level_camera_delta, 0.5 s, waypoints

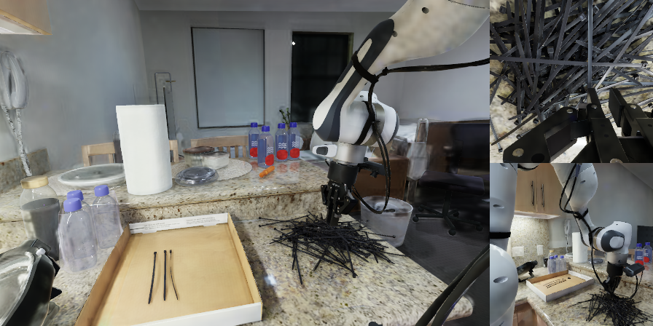R 239 332 653, -17 98 -6, 27 -1 -96, 17. Camera 408, -1 24 97, 100 2 0

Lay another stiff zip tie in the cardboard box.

R496526507501500500499
